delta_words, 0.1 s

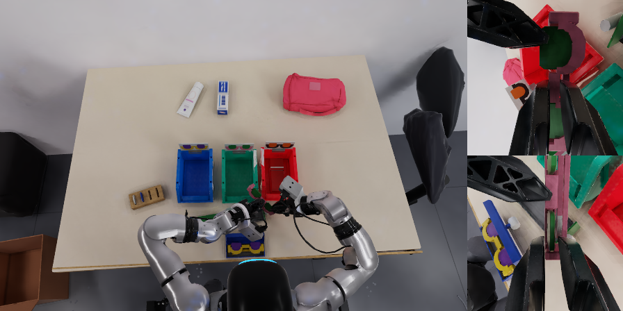R 124 929 239, -74 67 8, 47 43 77, 11. L 83 922 254, 68 54 49, -58 81 -9, 8. Camera 1035, 0 91 41, 100 0 0

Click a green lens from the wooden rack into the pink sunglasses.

R right 26 up 18 near 1 tipaway 3 cw 2 tipright 1 close 1 L close 8
